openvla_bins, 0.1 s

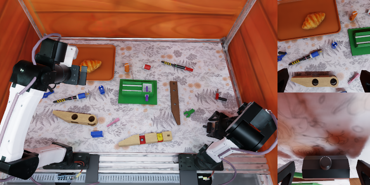R 359 176 983, -49 29 82, -27 84 -47, 83. L -250 -76 744, 7 -12 99, 99 16 -5, 90. Camera 957, 3 -48 -88

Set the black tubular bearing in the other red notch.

128 128 128 128 128 128 224 128 128 128 128 128 128 253
